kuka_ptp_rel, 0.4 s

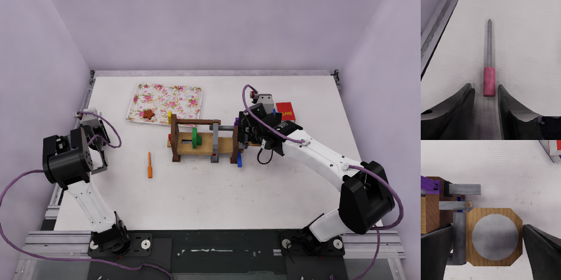R joints 35 86 63 -28 25 27, 340 -138 143, 72 -3 -69, -3 -100 0, 78. L joints 21 112 36 57 6 2, 429 459 24, 91 25 -32, 26 -96 0, 30. Camera -189 24 952, 53 -1 -85, 0 -100 0

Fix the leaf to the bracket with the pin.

R: PTP_REL {A1 -0.35, A2 0.90, A3 0.91, A4 -0.61, A5 -0.33, A6 -0.23}
R: GRIP(36.7)
L: PTP_REL {A1 -0.04, A2 3.46, A3 2.28, A4 1.19, A5 -0.05, A6 -0.02}
L: GRIP(29.9)
